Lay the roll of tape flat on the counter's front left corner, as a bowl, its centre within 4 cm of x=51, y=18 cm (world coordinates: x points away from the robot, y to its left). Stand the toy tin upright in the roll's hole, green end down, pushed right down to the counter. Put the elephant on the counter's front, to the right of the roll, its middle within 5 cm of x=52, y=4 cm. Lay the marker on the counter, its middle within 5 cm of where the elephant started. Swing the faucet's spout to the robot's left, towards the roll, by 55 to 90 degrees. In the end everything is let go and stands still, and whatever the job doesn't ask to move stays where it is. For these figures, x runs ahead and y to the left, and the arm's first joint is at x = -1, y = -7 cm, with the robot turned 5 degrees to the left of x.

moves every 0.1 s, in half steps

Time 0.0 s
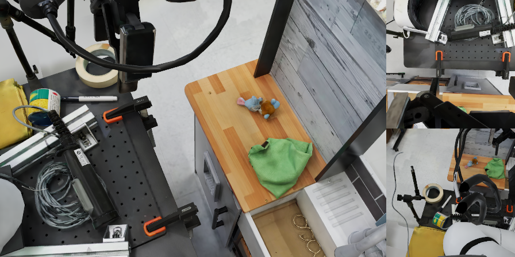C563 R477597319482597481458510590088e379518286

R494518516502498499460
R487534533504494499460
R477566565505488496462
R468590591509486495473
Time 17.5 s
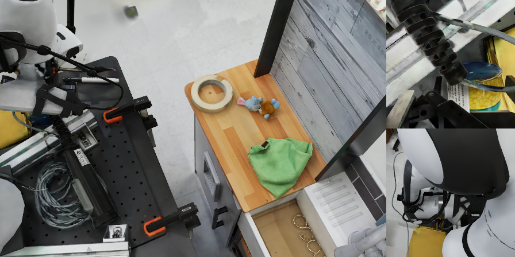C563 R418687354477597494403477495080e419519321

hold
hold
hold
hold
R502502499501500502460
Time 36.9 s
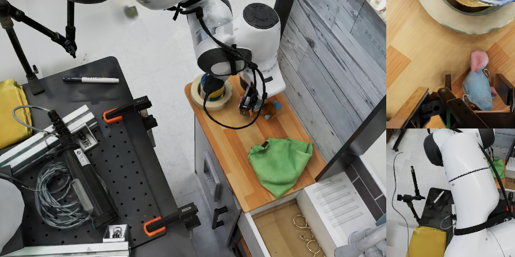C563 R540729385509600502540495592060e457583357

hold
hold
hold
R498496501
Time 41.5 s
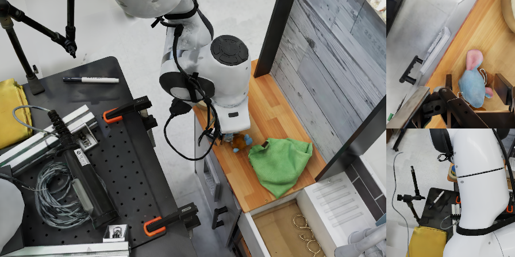C563 R522728364506600502557495582058e459569351

R515508494500502494500
R515508494500502494500
R515510494500502494500
R515510494500502494500
R513510494500502494500
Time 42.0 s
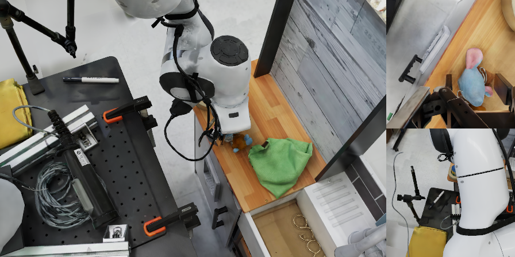C563 R522728363506600502557495582058e459570351

R511508495500502494500
R509508495
R509508495
R509508495
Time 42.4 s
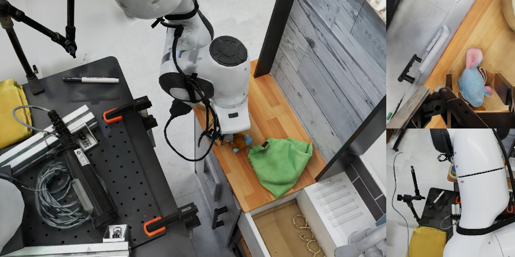C563 R522728364507600502557495582058e459570351

R509506495
R509506495
R509506495
R509506495
R509506495
R507506496
R505506496
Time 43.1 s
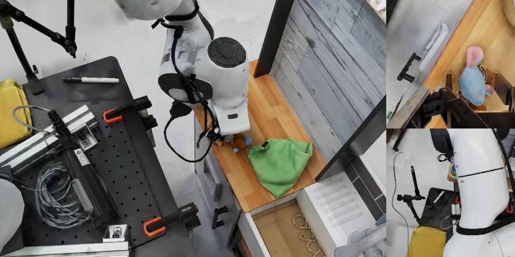C563 R523729363509600502557494582058e460570351

R504504499
hold
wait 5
R498474499
R495446497
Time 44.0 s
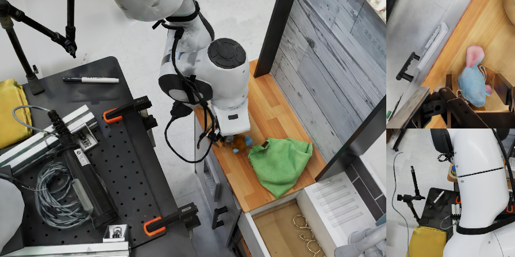C563 R524729363509600502557493582058e459570351

R486398502501500502482
R473356502501498502482
R442326517504486507485
R411314532508476512495
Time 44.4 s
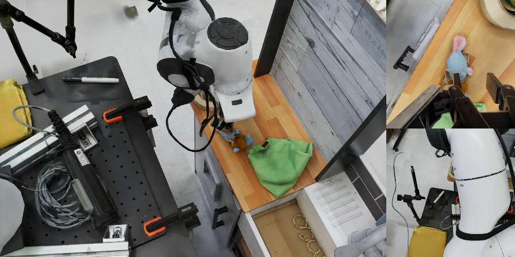C563 R525713366512599504554490583039e454559349

R389314541509468516500
R376318539509464518500
R357334532509460518500
R343350525509458518500
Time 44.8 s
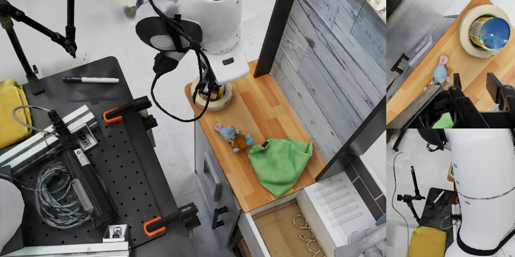C563 R513689377507599512539486591039e441539342

R327382513504462520500
R318406504497466520500
R310438493491472517500
R306460486488476516500
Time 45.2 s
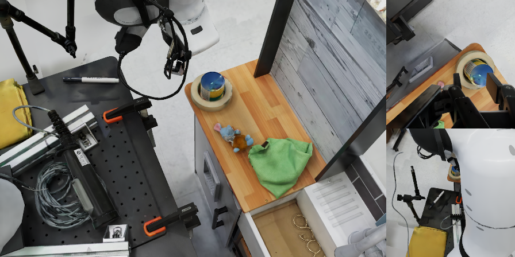C563 R491677382498599513523487597039e429526332

R305476480486478517500
R308484477486480517500
R314488476486482517500
R319490478487482514500
